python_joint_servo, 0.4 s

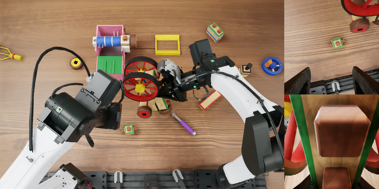R joints 16 98 64 -44 -59 -49, 281 -27 160, -11 85 -51, 91 -11 -39, 31. L joints -38 69 76 -80 -2 -28, 186 118 247, 25 -15 -96, -16 -98 11, 50. Camera 20 23 905, 32 0 -95, -2 -100 -1
right.servo_j([0.274, 1.717, 1.119, -0.762, -1.033, -0.857])
right.gripper.move(0.031)
left.servo_j([-0.657, 1.196, 1.321, -1.404, -0.034, -0.494])
left.gripper.move(0.050)

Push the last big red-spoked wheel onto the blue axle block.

right.servo_j([0.261, 1.727, 1.187, -0.876, -1.007, -0.807])
right.gripper.move(0.000)
